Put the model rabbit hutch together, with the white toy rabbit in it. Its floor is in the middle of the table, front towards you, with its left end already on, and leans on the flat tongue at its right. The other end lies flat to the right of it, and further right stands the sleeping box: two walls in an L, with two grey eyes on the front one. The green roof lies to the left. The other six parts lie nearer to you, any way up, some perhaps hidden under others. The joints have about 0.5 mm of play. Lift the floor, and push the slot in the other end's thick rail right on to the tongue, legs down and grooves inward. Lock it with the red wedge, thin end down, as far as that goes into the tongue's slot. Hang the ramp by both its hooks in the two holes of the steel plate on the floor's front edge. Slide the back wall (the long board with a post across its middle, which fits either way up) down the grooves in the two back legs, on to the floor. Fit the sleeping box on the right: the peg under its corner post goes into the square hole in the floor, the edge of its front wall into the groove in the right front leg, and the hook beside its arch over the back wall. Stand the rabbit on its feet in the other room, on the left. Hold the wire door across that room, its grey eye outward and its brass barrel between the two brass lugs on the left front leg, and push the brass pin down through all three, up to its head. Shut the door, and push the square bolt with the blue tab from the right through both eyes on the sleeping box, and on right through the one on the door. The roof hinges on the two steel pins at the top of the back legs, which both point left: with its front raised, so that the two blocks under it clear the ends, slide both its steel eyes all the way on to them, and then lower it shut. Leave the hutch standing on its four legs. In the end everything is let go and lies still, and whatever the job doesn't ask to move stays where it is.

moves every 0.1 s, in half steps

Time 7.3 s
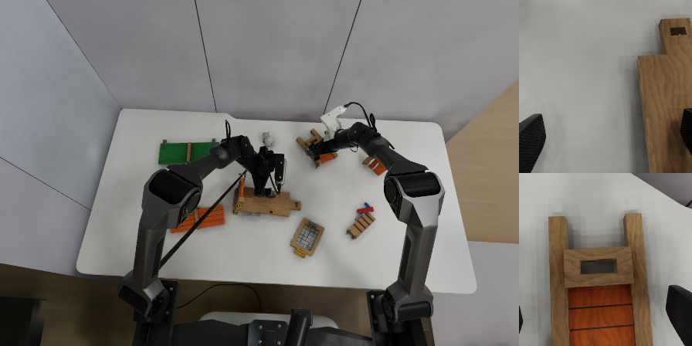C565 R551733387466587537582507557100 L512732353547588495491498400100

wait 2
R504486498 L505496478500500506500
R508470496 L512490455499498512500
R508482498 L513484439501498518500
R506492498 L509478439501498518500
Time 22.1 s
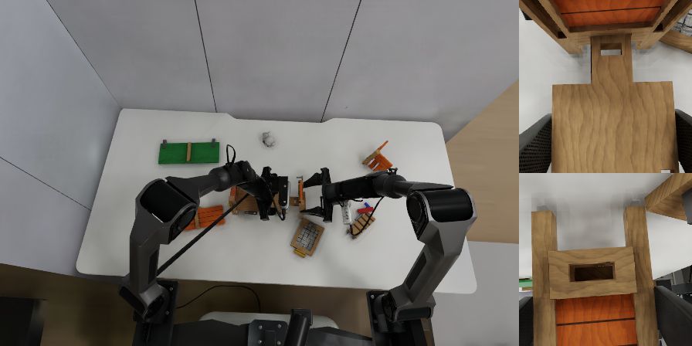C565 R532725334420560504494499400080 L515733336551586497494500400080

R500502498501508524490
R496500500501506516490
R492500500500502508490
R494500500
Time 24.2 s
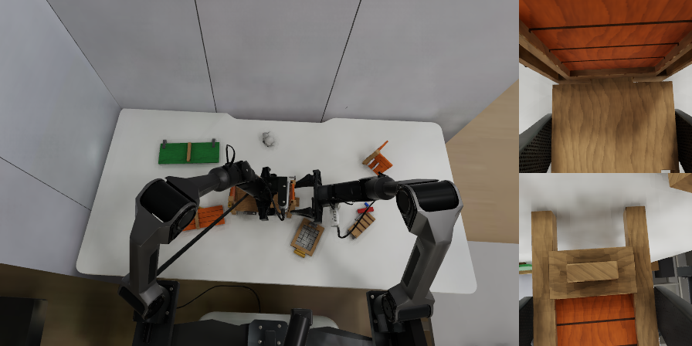C565 R524726335413550505493499400080 L515733336551586497494500400080

R492496504502504494490
R496496502502502494490
R498496502
R498496500
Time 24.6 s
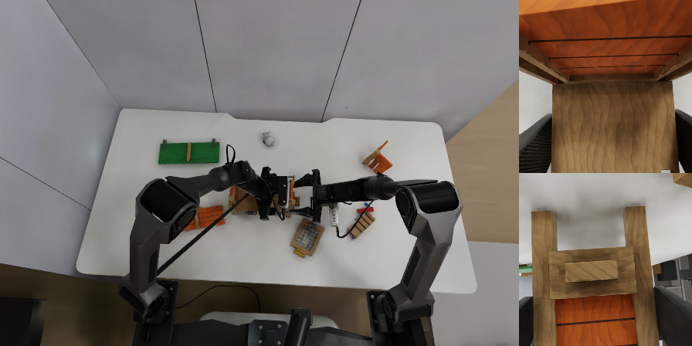C565 R524726335414551506492499400080 L515733336551586497494500400080

R498496500
R498496500
R498496500
hold
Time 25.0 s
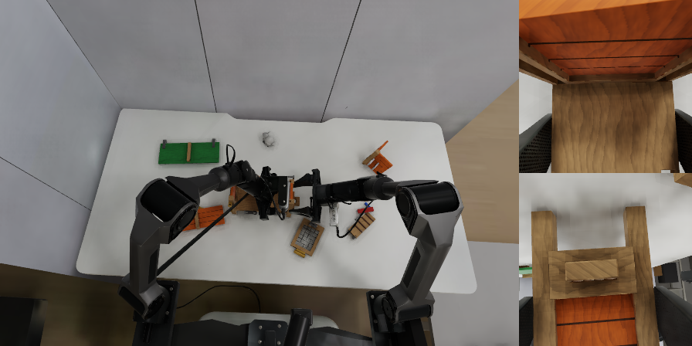C565 R524726335415553507492499400080 L515733336551586497494500400080

hold
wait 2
R500502500500500504490 L500502498
R502506500 L500504498500500502490
R502506500 L498506498
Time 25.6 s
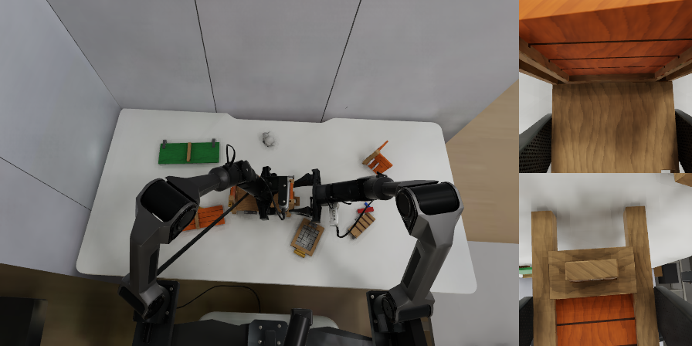C565 R524726335415553507492500400080 L515733336551586497494500400080

R502504500 L498508500
R502504500 L498508498
R502504500 L498506498
R502504500 L498506498
R502504500 L498508498
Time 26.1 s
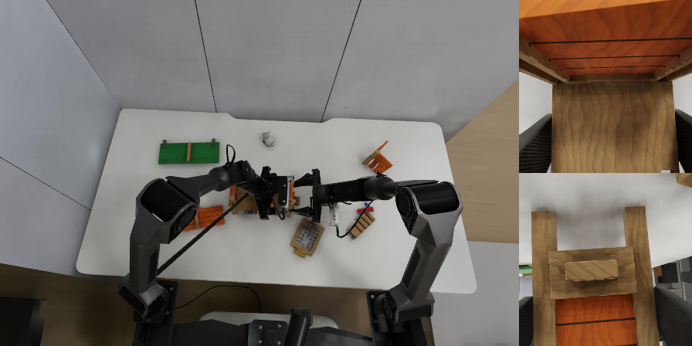C565 R524726335415552507492500400080 L515733336551586497494500400080

R502504500 L498508498
R502504500 L498506498
L498506498
L498506498
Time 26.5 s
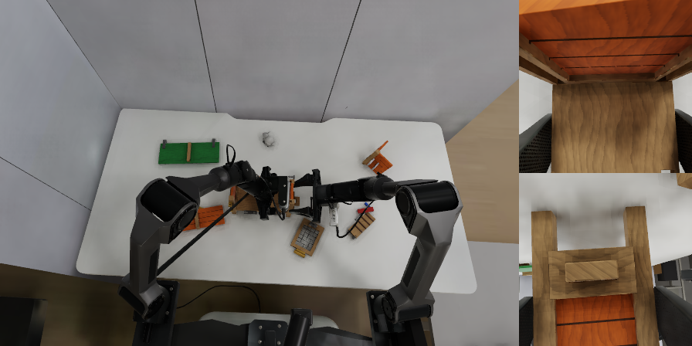C565 R524726335414551507492500400080 L515733336551586497494501400080

L498504498
L498504498
L498504498
L498504498
L498504500
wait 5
R500502500500500502514 L498502500500500502514
R500500500500500502513 L500502500500500502513
R500500500500500500508 L498502500500500502509
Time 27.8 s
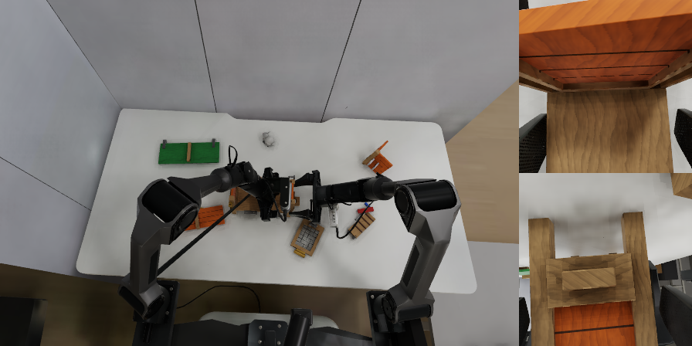C565 R524727335414551506491498400091 L516733335551586497493500400091

R500494502 L490504506
R500494502 L488504509
R500494502 L490502506
R520472501 L482478507
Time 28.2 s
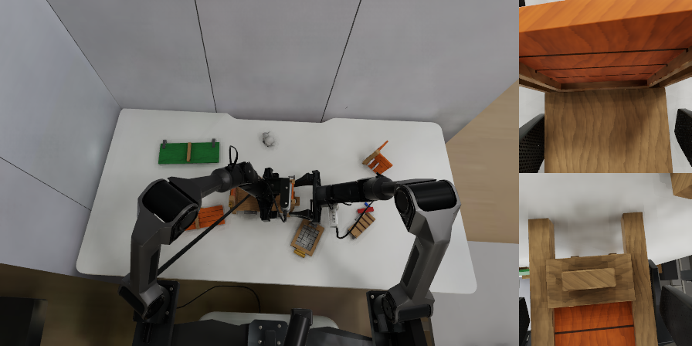C565 R524727335414551507491499400091 L516733335550587497493501400091

R540450498 L474452503
R566458497504494492500 L468430510500494498500
R582476494503490486500 L467420514502492494500
R584492492505486480500 L467424514502490494500
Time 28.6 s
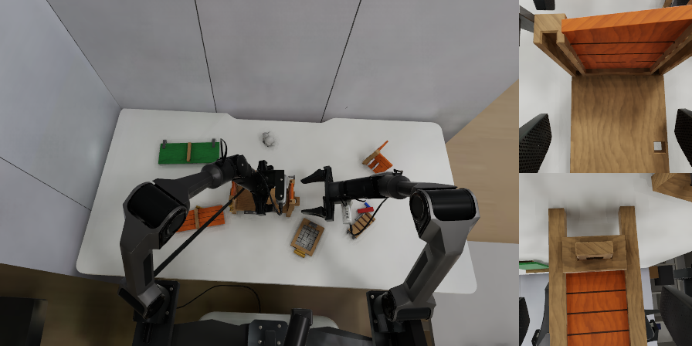C565 R534722335417555505494501400091 L512724338551586500497502400091

R586502496505486476500 L465428518504488494500
R588506500505488476500 L463430520504486494500
R590510500505488474500 L461428522506484492500
R562506499503492482500 L473450511504490494500
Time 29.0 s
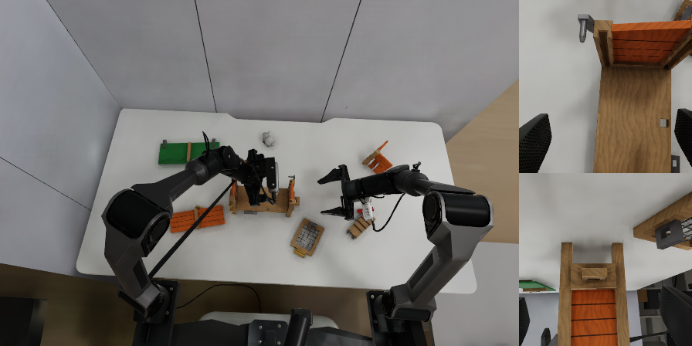C565 R548723335424565501501504400091 L506713343554584507505505400091

R564506497503492480500 L471450511504488494500
R572508499503492478500 L465444512504486494500
R588508500505492474500 L459432514506484494500
R564506501503494480500 L470448509504490494500
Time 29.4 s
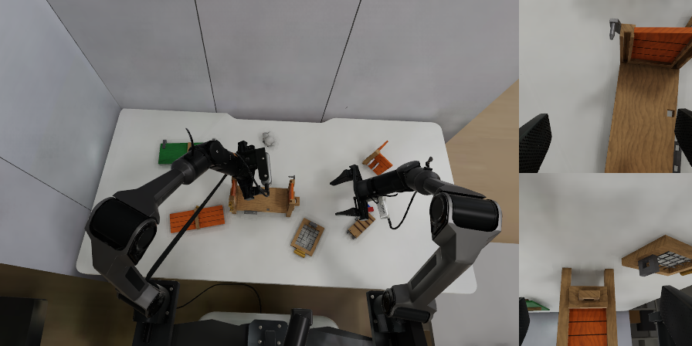C565 R559725334432573499506505400091 L501704346556582514513508401091

R566504499503496480500 L468450508506488494500
R576504496503496478500 L462444506506488494500
R592506498503496474500 L456432508508484492500
R568504499501496480500 L468450506506488494500
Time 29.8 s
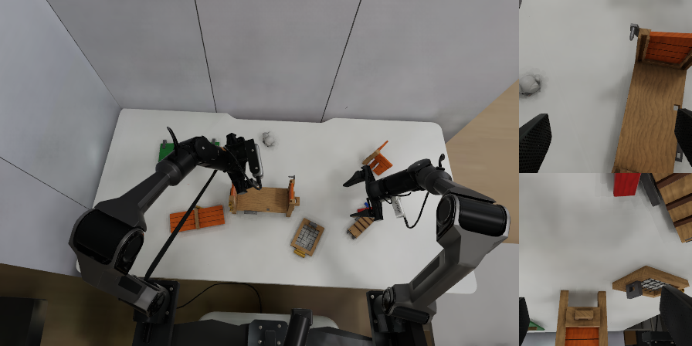C565 R570726333440580498510505401091 L496696349558579521521511403091

R568502499501496478500 L466452502506488496500
R570500497501496478500 L464452500504488496500
R576500496501498478500 L462446500506486494500
R570500495501498478500 L464450500506488494500
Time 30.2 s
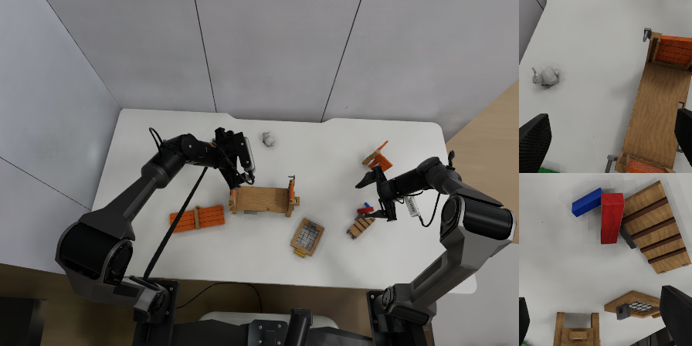C565 R580727332449586496513503401091 L491688349558577528528513405091

R556506495501498482500 L478468497504492496500
R544512498501500486500 L490484494
R536514502501500488500 L496494492
R532514504503500488500 L496496494
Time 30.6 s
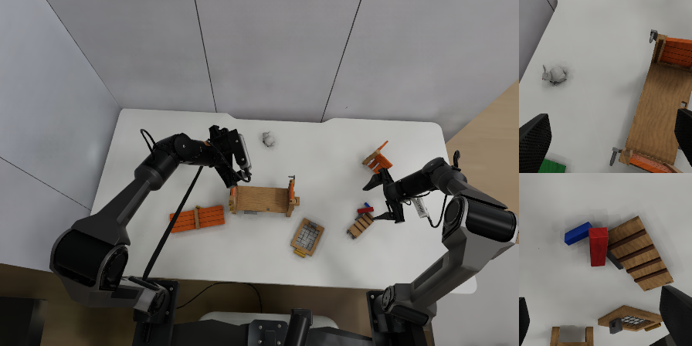C565 R585728331454589496514502401091 L489686350558576530530514406091

R530516505502500490500 L496494494
R528518503502502490500 L498494494
R528518503502502492500 L500496494
R526518503502500492500 L500498496
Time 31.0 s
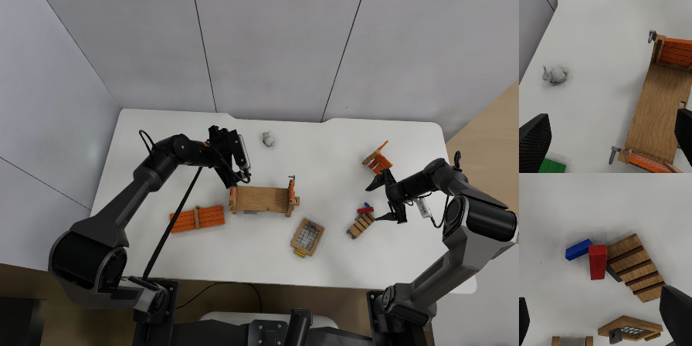C565 R588730331457590496513502401091 L488685349558576530530514406091

R524516501500500492500
R518512501500500494500
R514510503
R512508503
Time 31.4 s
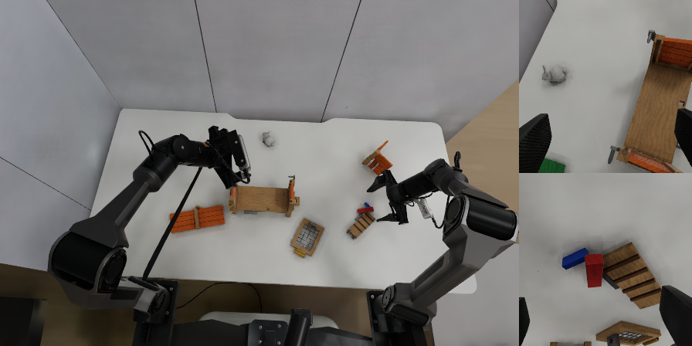C565 R589731331458591495514501401091 L488685349558576530530514406091

R512508505
R512506505
R510506504
R506502504
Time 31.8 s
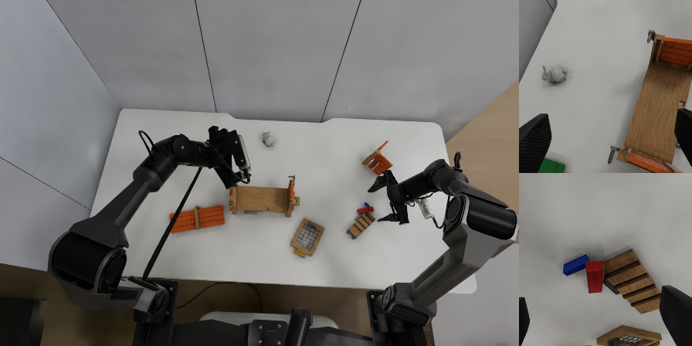C565 R590731331459591496514501401091 L488685349558576530530514406091

R504500502
hold
hold
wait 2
R500500500500500500460
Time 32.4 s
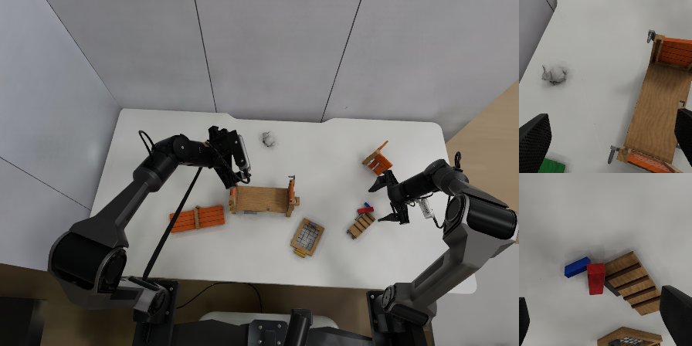C565 R591731331460591496514502401084 L488685349558576530530514406091

R500500500500500500460
R496512500506502496464
R494520500510504492483
R490524498510504492494
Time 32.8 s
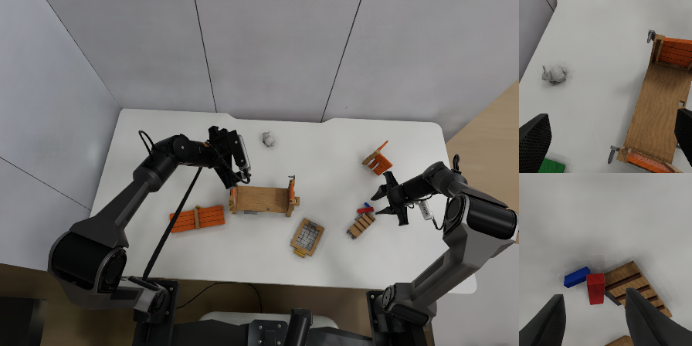C565 R592734331463593498512503401041 L488685349558576530530514406091

R490520498506502496500
R488514501
R490512498
R488516497
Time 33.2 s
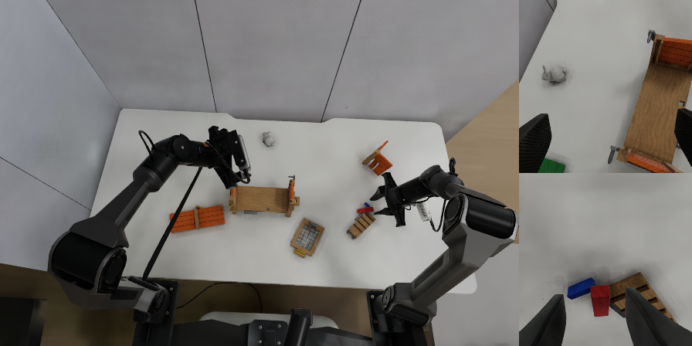C565 R592736332465594501511506401041 L488685349558576530530514406091

R488520493
R488520493
R488514493
R488508495
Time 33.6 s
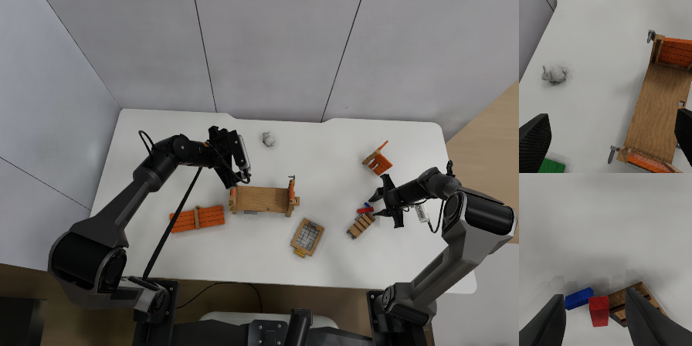C565 R591739331465594501511506401041 L488685349558576530530514406091

R488504495
R488504495
R490502494
R490502494
R492502494
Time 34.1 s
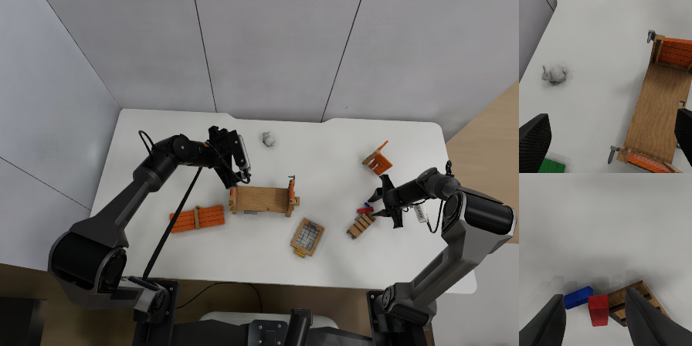C565 R591739331464593501511506401041 L488685349558576530530514406091

R494502496
hold
hold
hold
hold
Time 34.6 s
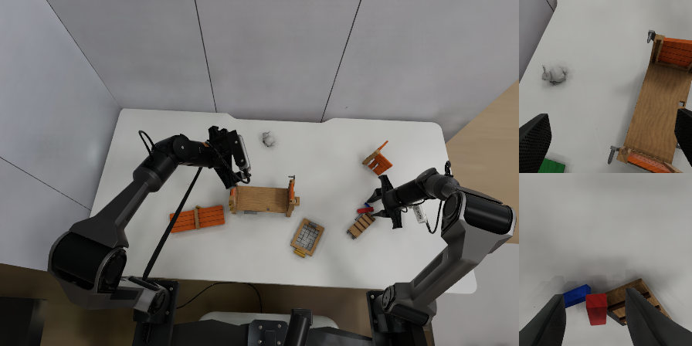C565 R590739331464593501511505401041 L488685349558576530530514406091

R500500500500500500467
R500500500500500500467
R500500500500500500481
R500500500500500500495
